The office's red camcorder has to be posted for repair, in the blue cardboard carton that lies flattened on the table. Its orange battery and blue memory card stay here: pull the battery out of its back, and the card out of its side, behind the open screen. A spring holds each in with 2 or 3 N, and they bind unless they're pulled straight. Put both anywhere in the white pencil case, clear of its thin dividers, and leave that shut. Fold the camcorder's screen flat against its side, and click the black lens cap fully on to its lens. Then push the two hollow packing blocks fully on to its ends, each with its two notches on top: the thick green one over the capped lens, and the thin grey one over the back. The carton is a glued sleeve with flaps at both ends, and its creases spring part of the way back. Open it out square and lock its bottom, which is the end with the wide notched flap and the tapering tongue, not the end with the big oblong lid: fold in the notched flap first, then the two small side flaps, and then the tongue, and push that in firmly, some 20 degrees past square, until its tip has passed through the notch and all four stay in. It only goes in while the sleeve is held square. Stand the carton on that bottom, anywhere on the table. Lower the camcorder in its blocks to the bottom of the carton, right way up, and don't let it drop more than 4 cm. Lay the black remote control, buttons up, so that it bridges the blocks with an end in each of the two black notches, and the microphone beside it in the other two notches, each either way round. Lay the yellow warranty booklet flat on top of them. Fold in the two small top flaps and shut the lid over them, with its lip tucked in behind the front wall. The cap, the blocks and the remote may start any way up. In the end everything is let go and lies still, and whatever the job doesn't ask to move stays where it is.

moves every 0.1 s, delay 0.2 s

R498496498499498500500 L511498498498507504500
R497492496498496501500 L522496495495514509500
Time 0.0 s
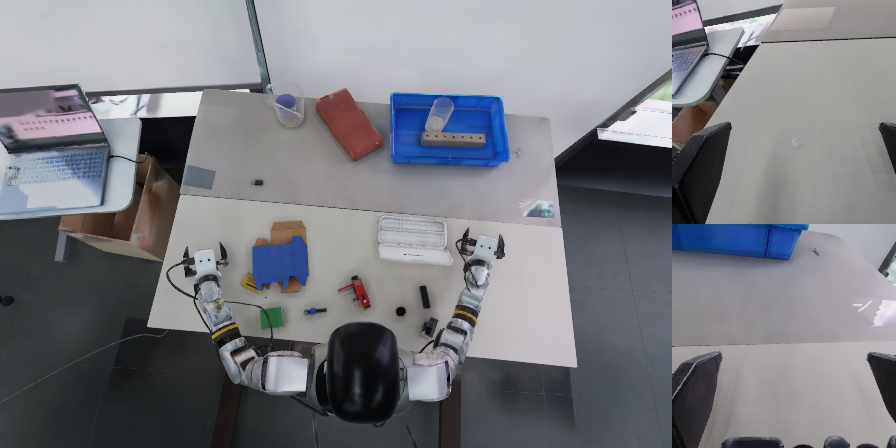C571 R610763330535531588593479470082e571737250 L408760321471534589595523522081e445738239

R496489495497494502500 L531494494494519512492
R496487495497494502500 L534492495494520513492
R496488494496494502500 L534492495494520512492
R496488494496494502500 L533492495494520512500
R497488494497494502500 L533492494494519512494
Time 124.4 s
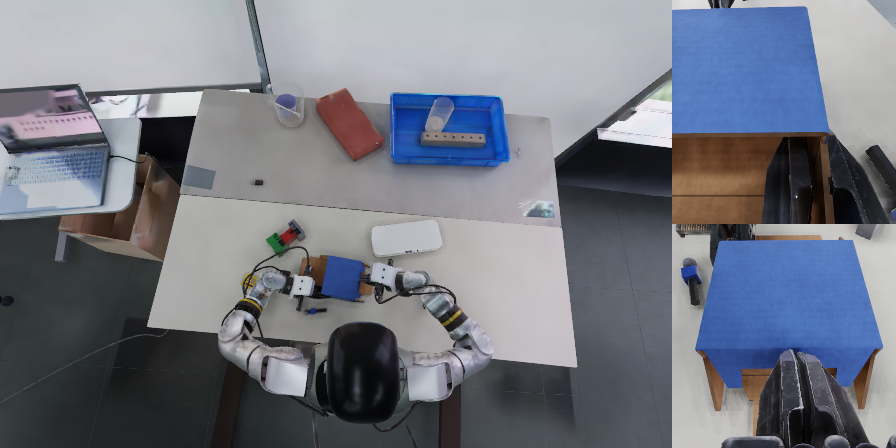C571 R517762295422561516520500598000e580728250 L498768284592534481480500402002e442731256

R495501497 L500502500
R509500495 L500502500
R522500493 L500502499
R527506484 L500502500
R524512478 L500502500
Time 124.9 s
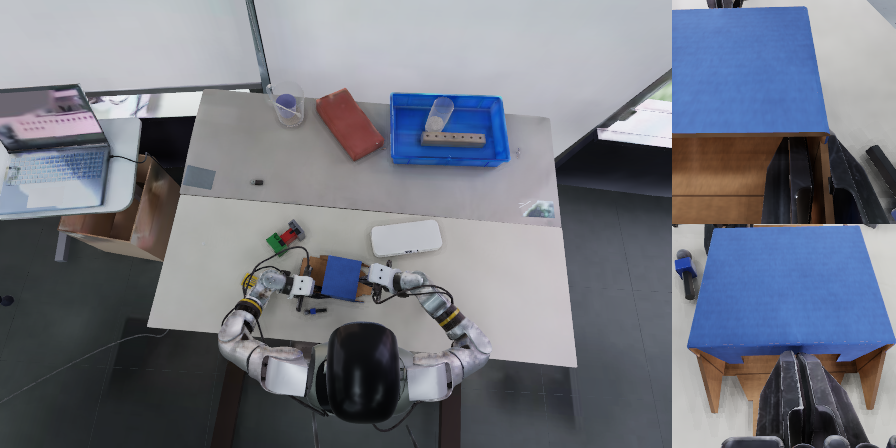C571 R519763293423562515520501598000e580729248 L498768284592534481480500402002e442731256

R514510481 L500502499
R505506476 L500502500
R499506469 L500502500
R497504473 L499502499
R491501480 L499502500
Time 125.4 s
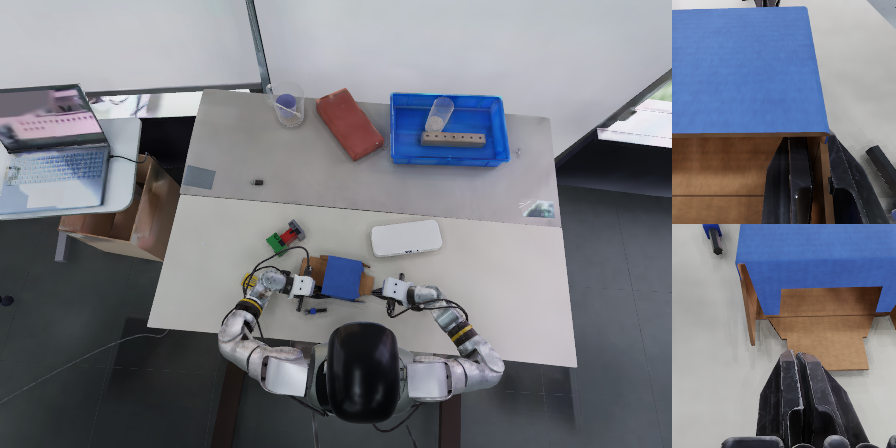C571 R525768283423562514520502598000e583727239 L498768284592534481480500402002e442731256

R487502481 L499502500
R481504485 L499502500
R477504493 L500502499
R484503504 L500502499
R495504509 L499502500
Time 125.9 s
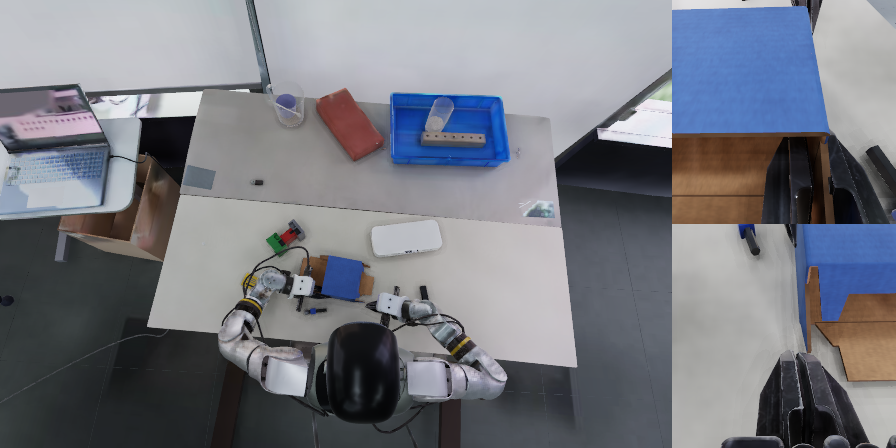C571 R519768279422560516520499598000e583727235 L498768284592534481480500402002e442731256

R499504511 L499502500
R498504511 L499502500
R494502509 L500502500
R491502509 L500502499
R489502505 L499502500
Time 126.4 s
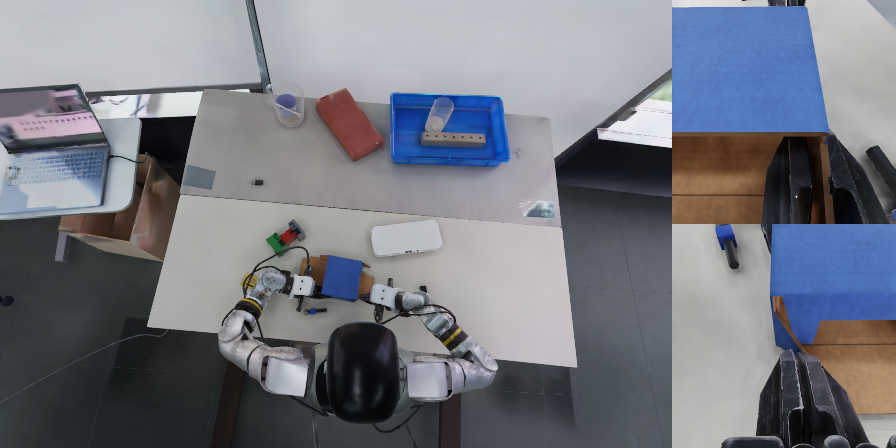C571 R517769285422561516519500598000e580730240 L498768284592534481480500402002e442731256

R489502501 L499502500
R504501499 L499502500
R518499499 L500502500
R529497506 L500502499
R532495514 L500502499
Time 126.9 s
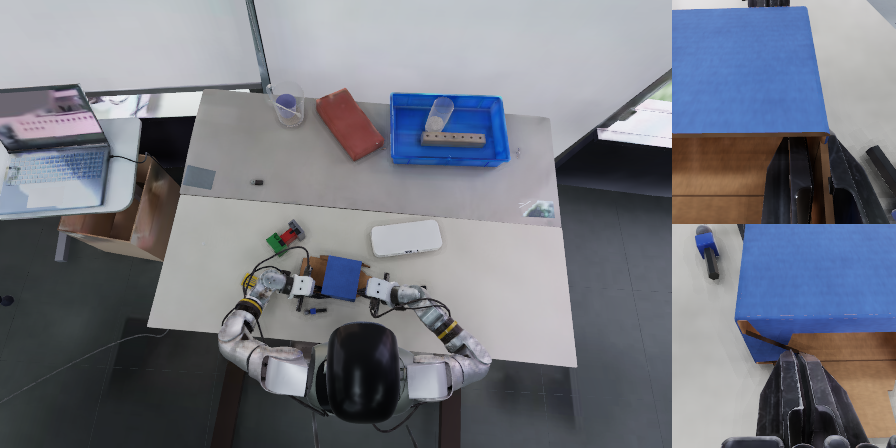C571 R518769287423562515520500598000e579731244 L498768284592534481480500402002e442731256

R524495526499500496500 L499502500
R515494534498500490500 L499502500
R507497526497501490500 L499502500
R508507522496501494500 L500502500
R510512526497501497500
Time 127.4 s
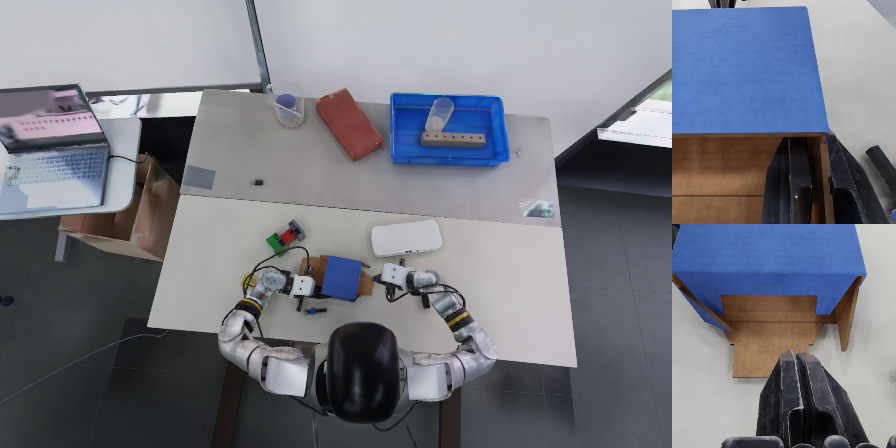C571 R527765299427567515519498598000e580727249 L498768284592534481480500402002e442731256

R508509523 L499502500
R502508519 L499502500
R496506517 L500502500
R487504514
R483505506
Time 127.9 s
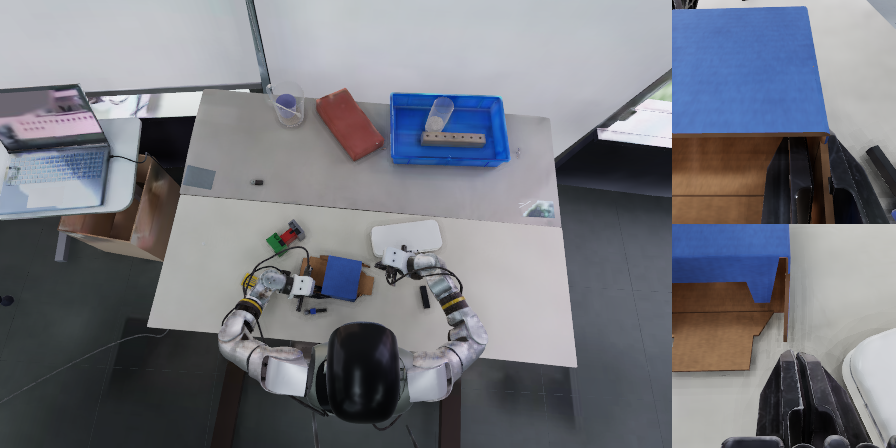C571 R528768308428568515520500598000e576728256 L498768284592534481480500402002e442731256

R486504493 L499502500
R492502486 L499502500
R493500482 L499502500
R493500483 L500502499
R489499486
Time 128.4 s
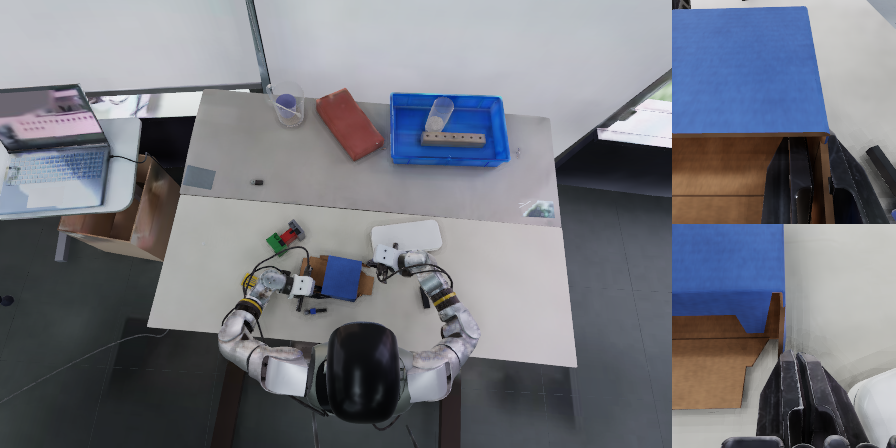C571 R523769307429569515521500598000e574730258 L498768284592534481480500402002e442731256

R487499488 L499502500
R486500492 L499502500
R486500494 L499502500
R499499491 L500502499
R514497488
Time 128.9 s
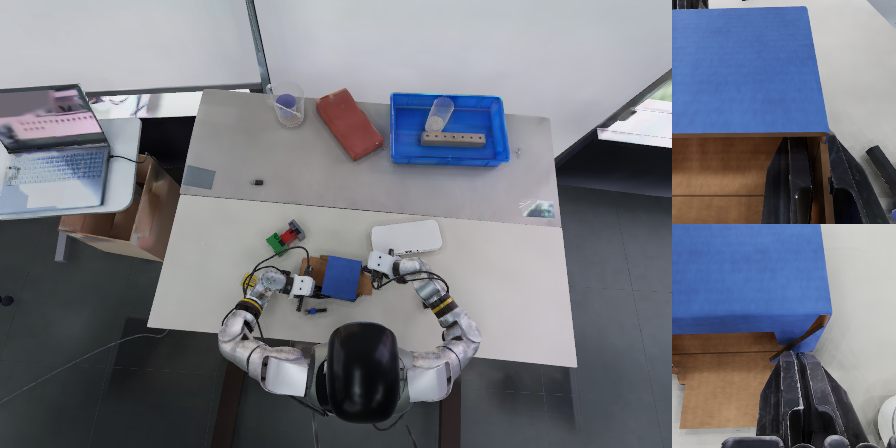C571 R519769303430569515521500598000e575730255 L498768284592534481480500402002e442731256

R515496487501498505514 L499502500
R509495489502499510510 L499502500
R502495490503499514517 L499502500
R504496491503500514510 L500502500
R502496488503500513531 L500502499
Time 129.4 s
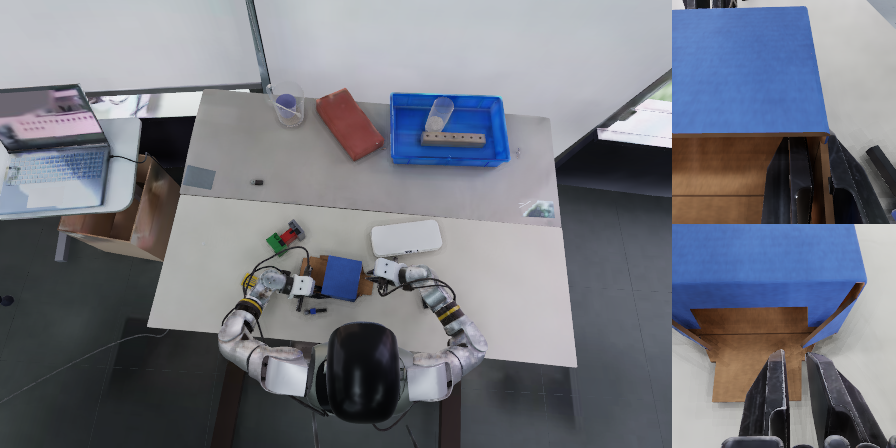C571 R523769298424563514520501598014e577731250 L498768284592534481480500402002e442731256

R499496484502499512526 L500502500
R495497489502499508534 L499502500
R494498496501500505522 L499502500
R486500500500500502511 L499502500
R481502501 L500502500
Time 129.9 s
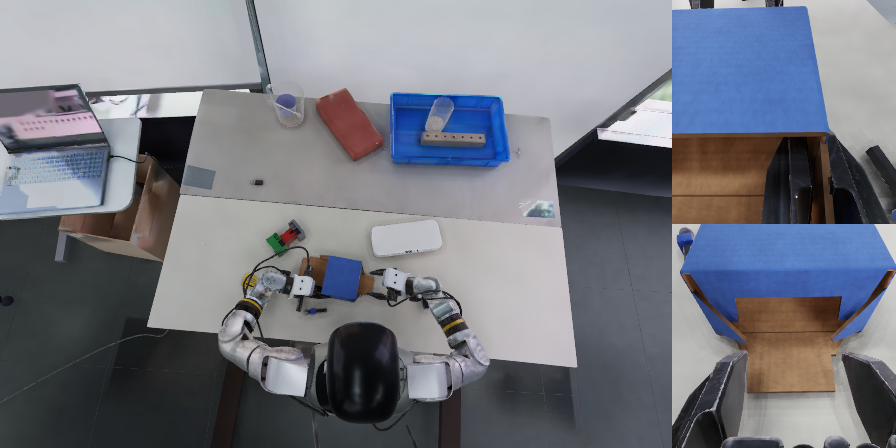C571 R522768294416551516519501598063e577733244 L498768284592534481480500402002e442731256

R474503501 L500502499
R470503500
R478503497 L499502500
R487502495 L499502500
R507499493 L499502500
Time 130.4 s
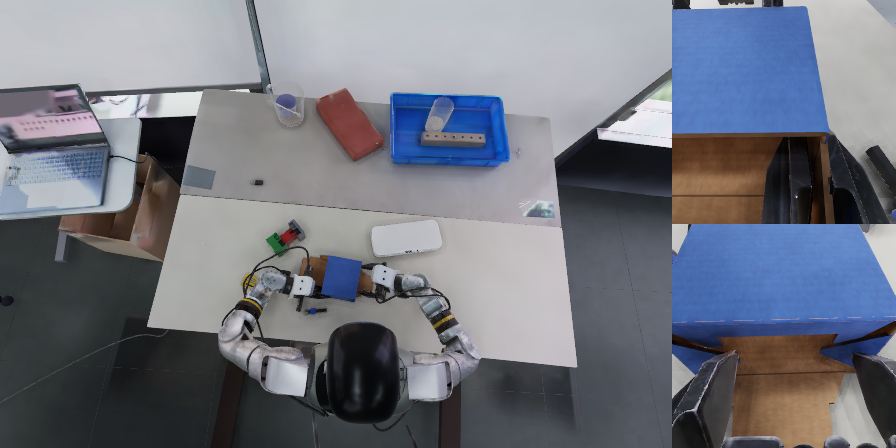C571 R514769296416551517521501598064e575735246 L498768284592534481480501402002e442731256

R519497493 L500502500
R518496494
R516495496
R516495495 L500502499
R518496495 L499502500
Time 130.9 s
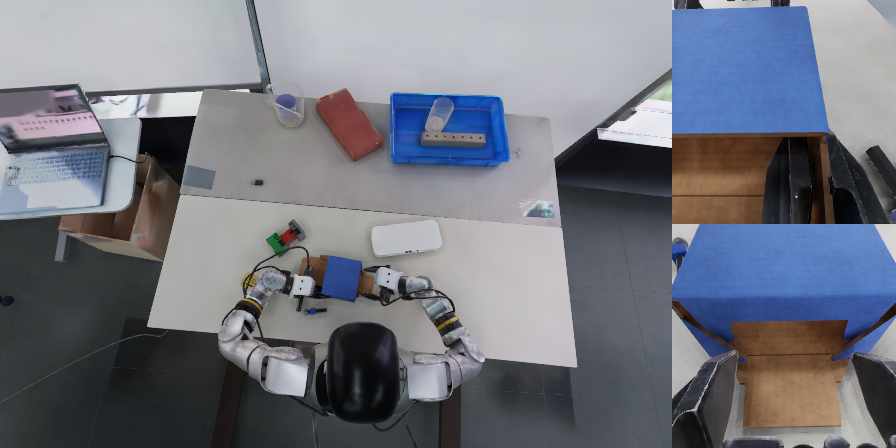C571 R519768294416551517520501598064e577734244 L498768284592534481480500402002e442731256

R514496496 L499502500
R509497497 L499502500
R508498497 L500502499
R508499497500500502500
R509499497 L499502500
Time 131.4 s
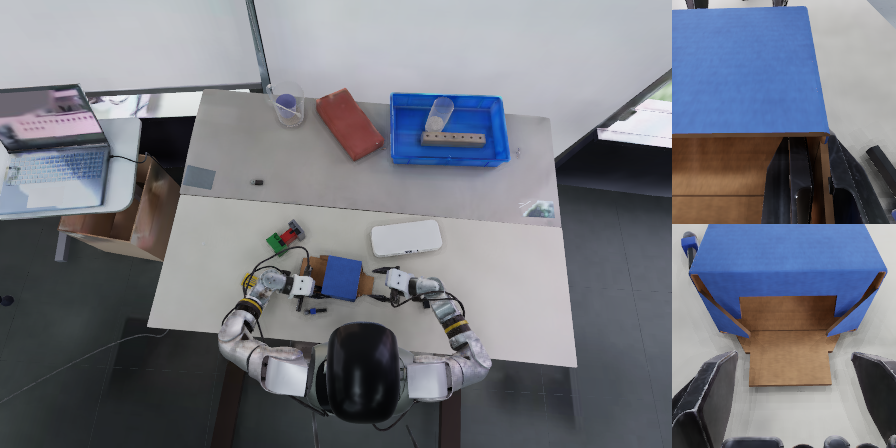C571 R525767293416551517520500598064e579732242 L498768284592534481480500402002e442731256

R509499497500500503500 L499502500
R508499497500500503500 L499502500
R507499497 L500502499
R504499497 L500502499
R502500498 L499502500
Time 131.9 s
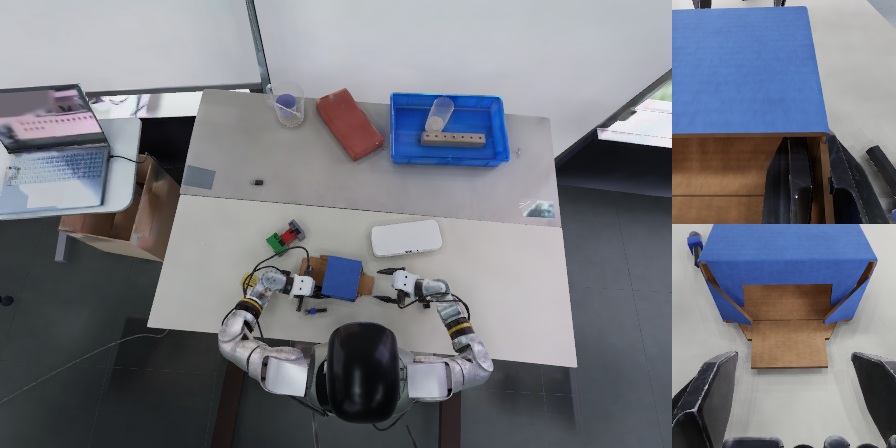C571 R528767292414548517520500598064e580731241 L498768284592534481480501402002e442731256

R501501498 L499502500
R501501498 L499502500
R500500498 L499502500
R500500498
R500500498
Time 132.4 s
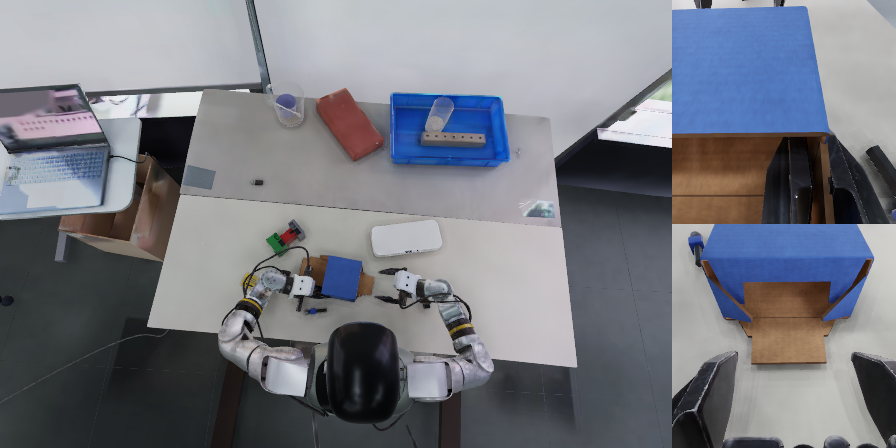C571 R529766292414548517520500598064e580731241 L498768284592534481480501402002e442731256

hold
hold
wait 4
R496509500
R491518500
R489521501
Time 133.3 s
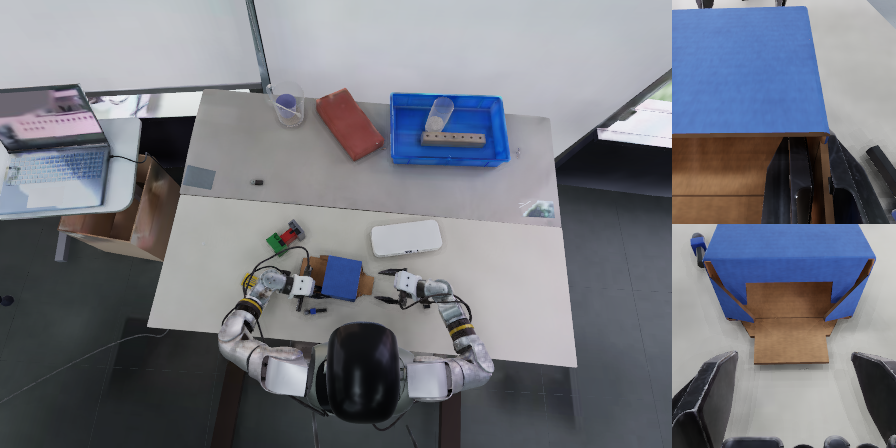C571 R529767292414547517520501598064e579732241 L498768284592534481480501402002e442731256

R489517502
R493510501
R496505500
R498502500500500499484
R498502500500500500484
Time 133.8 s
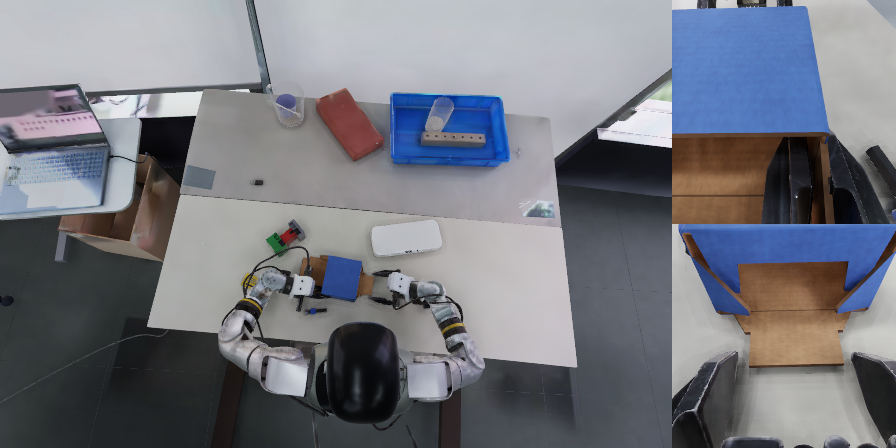C571 R525772292414547517520501598064e576735242 L498768284592534481480501402002e442731256

R498502499500499500490
R498502499500499500494
R498502499499500500494
R498502499499500500494
R498499499498500492504
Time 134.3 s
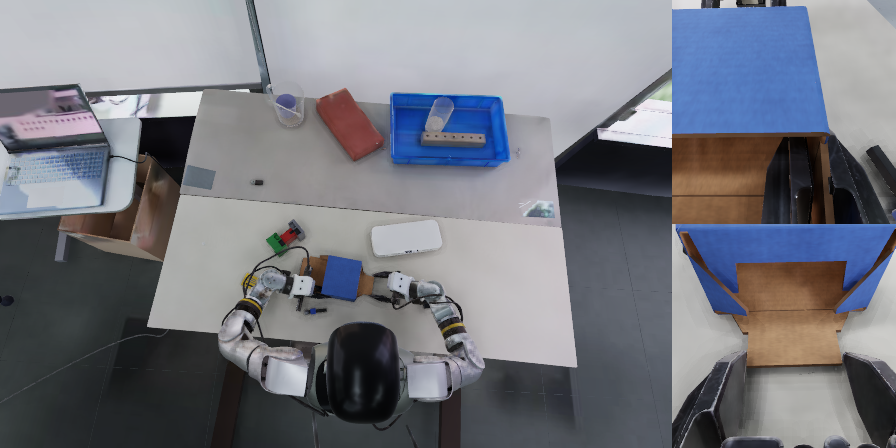C571 R525772293414547518520500598054e577734242 L498768284592534481480501402002e442731256

R498497499497500485500
R496494498496499480500
R497494499496500479500
R496494498496500479500
R496494499496500479500
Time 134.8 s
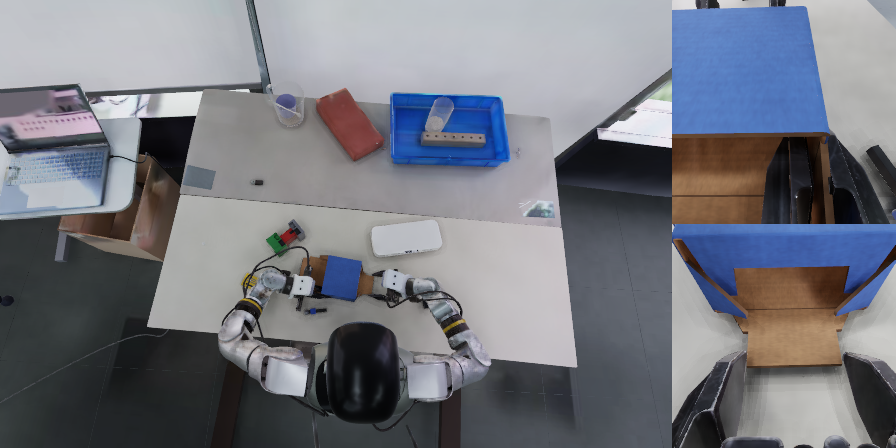C571 R525771293425565515520501598054e579731245 L498768284592534481480501402002e442731256

R496495499496501479500 L500502499
R496495498496501479500 L500502499
R497496499498501487500 L500502499
R498499498499501494500 L500502499
R498500499500500500514 L500502499
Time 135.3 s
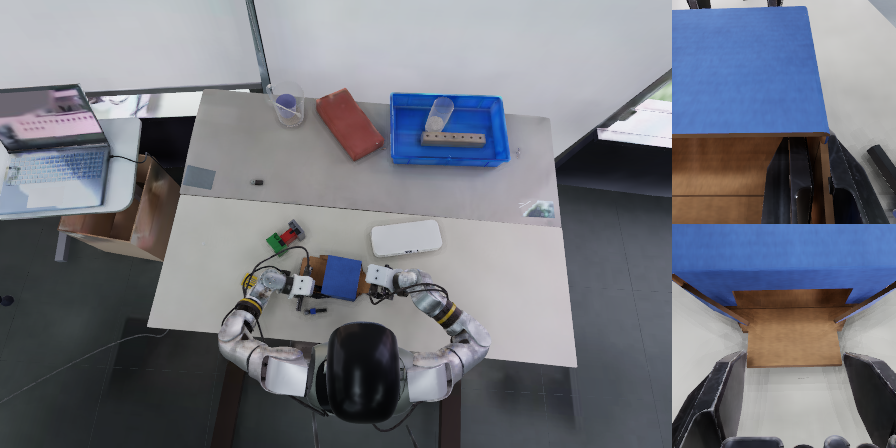C571 R524768293448585510520501598054e578727254 L498768284592534481480501402002e442731256

R498500499500500500510 L500502499
R499499501500500501506 L500502499
R500499502 L500502499
R499499502 L500502499
R500499502 L500502499
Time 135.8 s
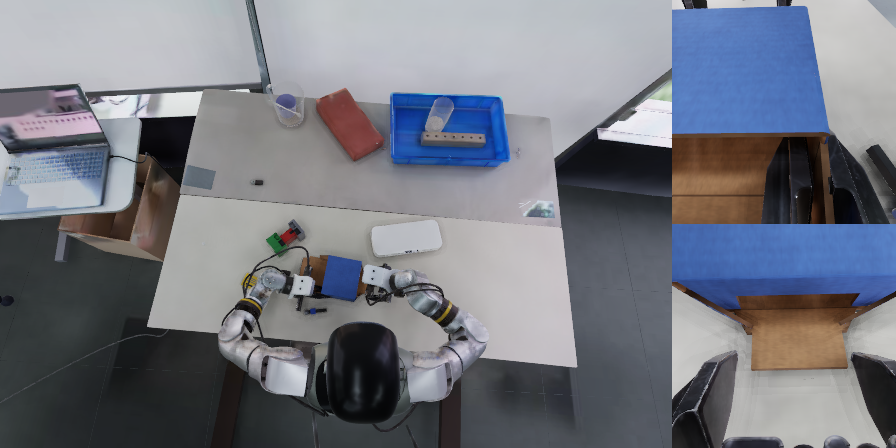C571 R524769292449586509520501598064e578727255 L498768284592534481480501402002e442731256

R505499501502500508500 L500502499
R511499499503500515500 L500502499
R513498501505500520493 L500502499
R510494504506499520493 L500502499
R506494505505499515500 L500502499
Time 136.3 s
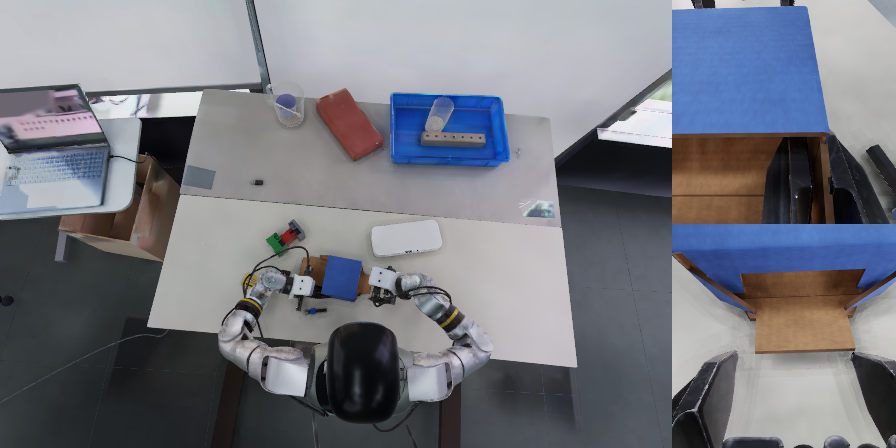C571 R527770291438578511521503598061e580728249 L498768284592534481480501402002e442731256

R505497504504499514486 L500502499
R504500501504500515486 L500502499
R504502500503500514492 L500502499
R504501500503500515481 L500502499
R504502501503500516482 L499502500
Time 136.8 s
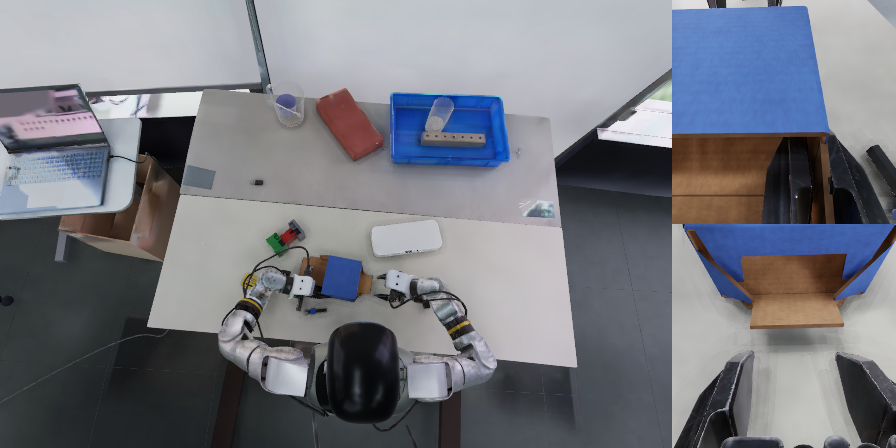C571 R529770291423562515520501598044e580730242 L498768284592534481480501402002e442731256

R503502500503500514490 L499502500
R503501500502500508500 L499502499
R502499499501500503500
R500499499
L500502499
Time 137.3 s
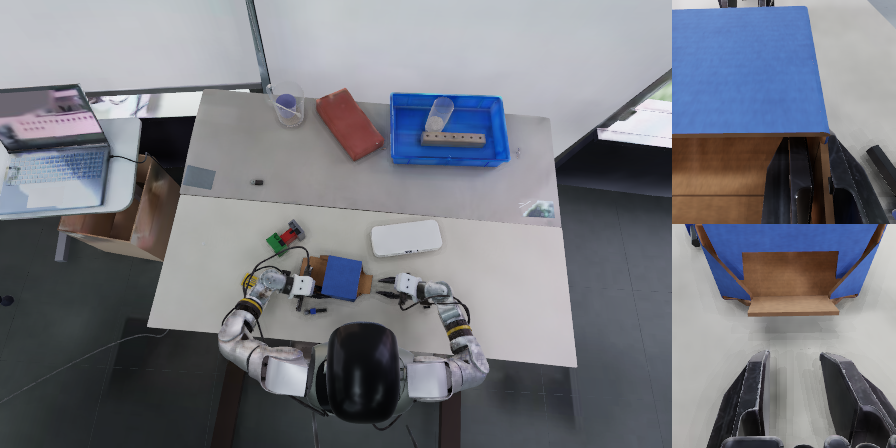C571 R531771292414549517520500598027e578733240 L498768284592534481480501402002e442731256

L500502499
L499502499
L499502500
L500502500
L499502499
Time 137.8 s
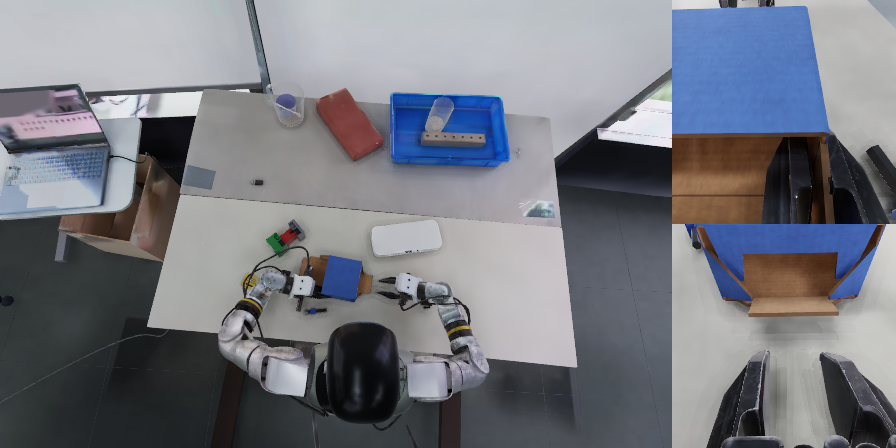C571 R530771291414548517520501598027e578734240 L498768284592534481480501402002e442731256

hold
L499502500
L499502499
L499502499
R493502501500500501500 L500502499
R486504503500500502500 L500502499
R481504504500500504500 L499502500
R482505504501500504500 L499502500
R485501503 L500502499
R486498503
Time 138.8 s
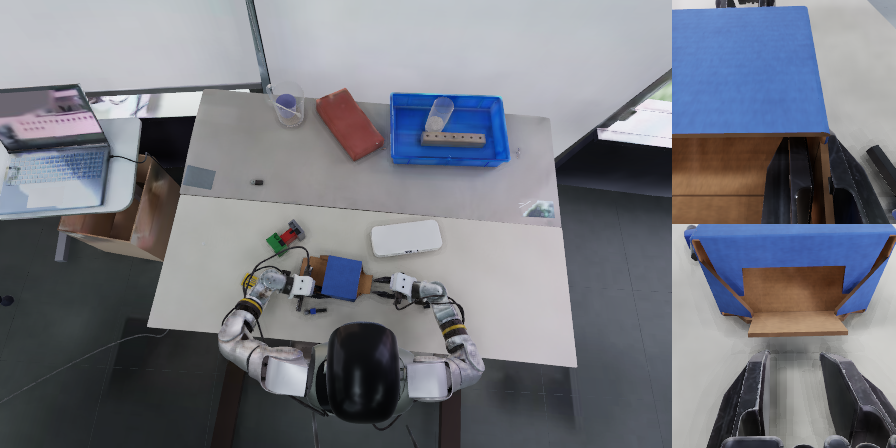C571 R525772292412544517520502598027e576735241 L498768284592534481480501402002e442731256

R488494503
R488491503 L499502499
R488489503500499501500 L499502499
R486486503502499503500 L499502500
R484488504501500503500 L500502500
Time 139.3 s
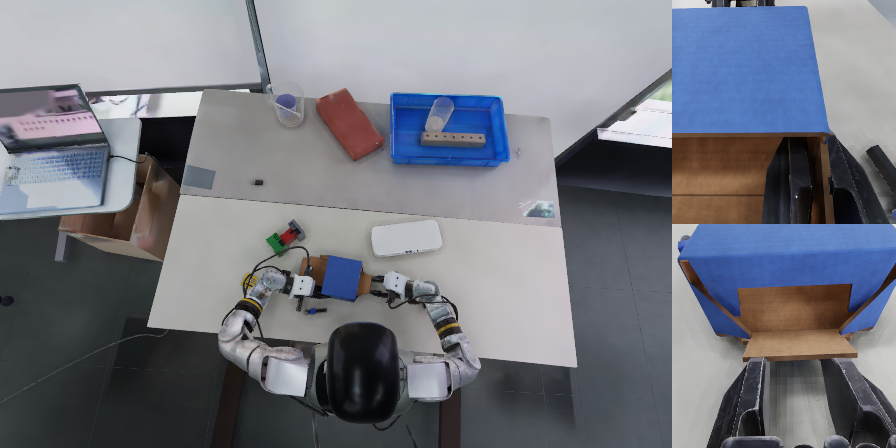C571 R521770293412544517520502598027e574736242 L498768284592534481480501402002e442731256

R482489504 L500502499
R481492504
R483494503 L499502499
R485496503 L499502499
R484497503 L500502499
